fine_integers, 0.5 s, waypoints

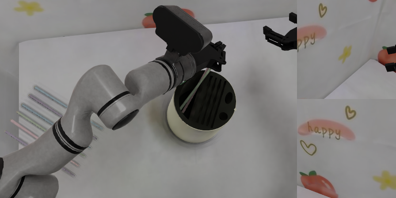R 430 -326 260, 79 21 -58, 27 -96 1, 62. L 405 -172 272, 34 -73 -59, -83 -53 16, 3. Camera 183 34 902, 22 -5 -97, -22 -98 0
43005,-32645,25956,-26674,-3688,-13855,6200,40529,-17220,27233,21399,-10677,9530,289

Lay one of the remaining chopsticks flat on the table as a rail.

43005,-32645,25956,-26674,-3688,-13855,6200,46332,-21564,43918,21289,-11279,9458,0
